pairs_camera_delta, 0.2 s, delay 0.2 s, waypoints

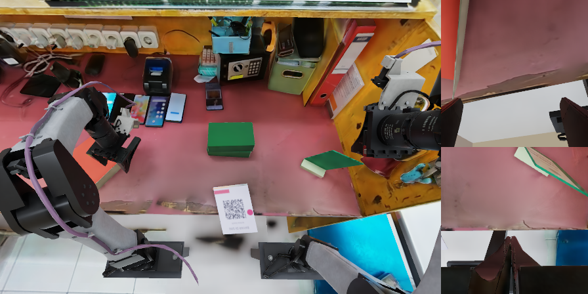R 303 -2 434, 0 -9 100, 100 1 0, 0. L -341 58 636, 0 53 85, 95 27 -17, 79. Camera 694, 1 -45 -89

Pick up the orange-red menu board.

R: position x=+0 y=+0 z=+0 rotation rx=+0.5 ry=-0.6 rz=+0.0 | L: position x=-56 y=+4 z=+11 rotation rx=+2.6 ry=+13.2 rz=+15.2 grip=+1
